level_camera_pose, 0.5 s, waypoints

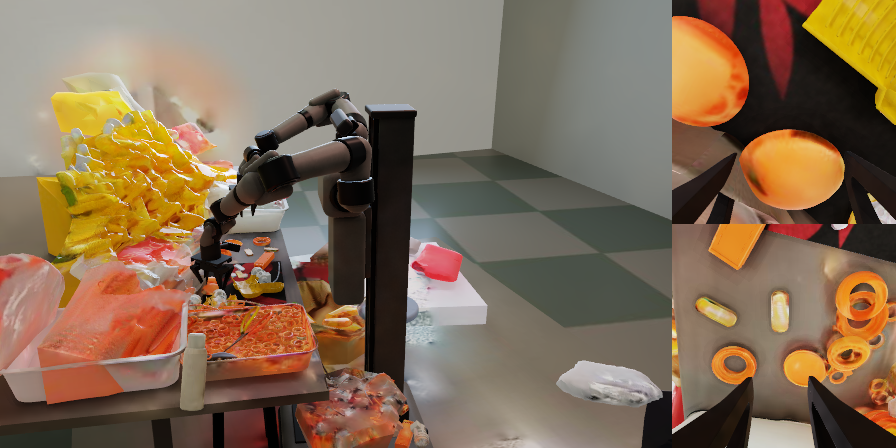R -289 691 1998, -1 100 0, -94 -1 -35, 33. L -352 808 1697, 1 100 0, 86 -1 -51, 64. Base. Camera 833, 0 34 94, 100 0 0
R428673750499600500406499465033 L412702674501600500586499449064 B500500500

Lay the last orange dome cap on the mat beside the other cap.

R428673750499600500406499465035 L412703674500600500586500449059
